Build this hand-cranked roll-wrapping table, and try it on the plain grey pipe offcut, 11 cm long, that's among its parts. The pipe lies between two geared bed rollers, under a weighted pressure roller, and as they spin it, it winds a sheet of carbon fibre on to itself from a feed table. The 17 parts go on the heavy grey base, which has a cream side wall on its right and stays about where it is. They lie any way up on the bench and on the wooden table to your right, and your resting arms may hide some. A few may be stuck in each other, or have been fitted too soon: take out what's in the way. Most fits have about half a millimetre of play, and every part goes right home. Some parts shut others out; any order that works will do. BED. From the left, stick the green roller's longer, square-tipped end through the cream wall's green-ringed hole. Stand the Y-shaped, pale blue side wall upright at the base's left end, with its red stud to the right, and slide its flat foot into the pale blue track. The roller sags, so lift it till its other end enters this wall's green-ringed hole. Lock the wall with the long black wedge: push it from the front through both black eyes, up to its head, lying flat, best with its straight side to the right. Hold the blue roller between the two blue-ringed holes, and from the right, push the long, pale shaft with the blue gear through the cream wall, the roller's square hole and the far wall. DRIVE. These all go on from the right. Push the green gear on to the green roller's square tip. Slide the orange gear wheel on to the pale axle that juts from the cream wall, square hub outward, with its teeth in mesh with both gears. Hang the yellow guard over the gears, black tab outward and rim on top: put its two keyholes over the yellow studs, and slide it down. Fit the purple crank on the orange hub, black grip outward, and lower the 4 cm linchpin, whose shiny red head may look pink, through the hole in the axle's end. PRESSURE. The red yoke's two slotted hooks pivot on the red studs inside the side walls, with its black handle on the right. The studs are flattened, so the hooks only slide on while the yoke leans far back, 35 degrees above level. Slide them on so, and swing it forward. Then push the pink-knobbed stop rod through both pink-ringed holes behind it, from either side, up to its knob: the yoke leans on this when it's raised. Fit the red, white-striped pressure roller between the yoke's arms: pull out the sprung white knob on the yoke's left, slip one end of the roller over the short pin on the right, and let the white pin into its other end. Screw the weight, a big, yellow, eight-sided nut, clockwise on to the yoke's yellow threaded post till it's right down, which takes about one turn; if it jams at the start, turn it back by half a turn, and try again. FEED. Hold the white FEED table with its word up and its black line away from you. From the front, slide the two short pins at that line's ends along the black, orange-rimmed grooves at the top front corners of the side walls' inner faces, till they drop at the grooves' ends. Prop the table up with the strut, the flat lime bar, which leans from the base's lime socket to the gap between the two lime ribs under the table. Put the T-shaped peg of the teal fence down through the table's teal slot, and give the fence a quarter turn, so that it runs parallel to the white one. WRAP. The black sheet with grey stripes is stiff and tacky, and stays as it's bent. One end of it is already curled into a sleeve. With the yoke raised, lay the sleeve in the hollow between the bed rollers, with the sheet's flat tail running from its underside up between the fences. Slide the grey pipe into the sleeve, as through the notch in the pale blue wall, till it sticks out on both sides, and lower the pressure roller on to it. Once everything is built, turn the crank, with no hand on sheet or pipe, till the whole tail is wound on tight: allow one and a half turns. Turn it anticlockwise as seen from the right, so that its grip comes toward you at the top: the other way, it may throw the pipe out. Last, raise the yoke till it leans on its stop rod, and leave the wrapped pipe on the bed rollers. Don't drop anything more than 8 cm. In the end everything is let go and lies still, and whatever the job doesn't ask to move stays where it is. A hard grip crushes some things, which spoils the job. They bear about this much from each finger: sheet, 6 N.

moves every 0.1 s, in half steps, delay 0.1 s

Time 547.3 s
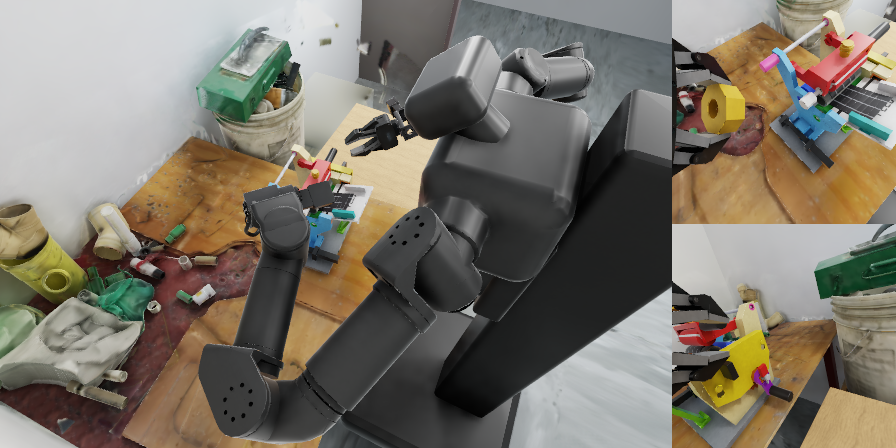C554 R513705461409538482541589482033e642651465 L465691386478589540531545416052e481651280

R506536554488492483500 L524490552486522516490
R504530550492494487500 L525492547489518513490
R496542541492494485500 L525494545489518513490
R494558533486490479500 L530496551486522518490
R493548529490492483500 L527496547489518513490
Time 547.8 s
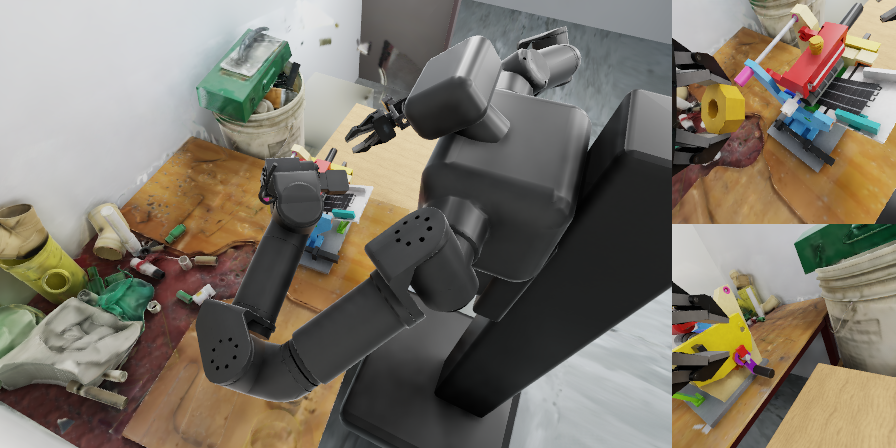C554 R514716471418548470555580475033e633649475 L471690397472590532510536407052e474653296

R488550515492492483500e451516528 L525496545489518513490
R482564498486490479500e449548512 L526496551486520518490
R478548500488494485500 L527496547489518513490
R474546499490494487500 L527496545489518513490e480466569
R473556493486492483500 L528498549486520518490e481454579
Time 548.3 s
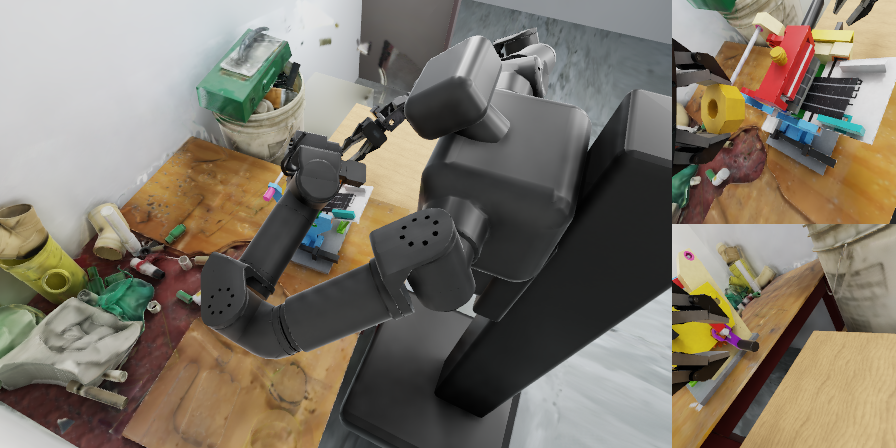C554 R511730472429558460570566473033e622655480 L478690408466590526493525404052e470652314

R473546495489494489500e459576474 L523494544488518515490
R482518500e479546478 L523496544488518515490
R490502503 L523496546488518515490
R498498502 L527496543489518513490e496450571
L513496525493508509490e493444543
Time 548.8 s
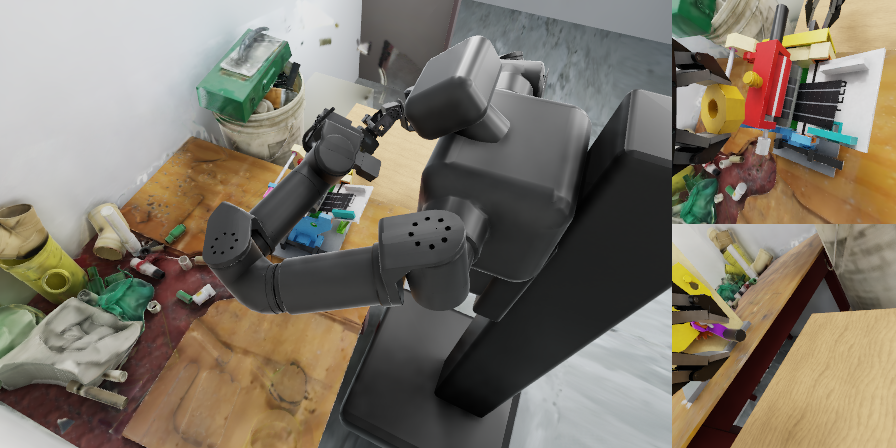C554 R508736472433559455573562471033e616665476 L485690419459589522474512404052e468645331

Re503516488 L506494519495508511490
Re502520484 L508498521495510509490
L513498523495510507490
L510496519494506505490e502454534
L508498515496504504490e501448530
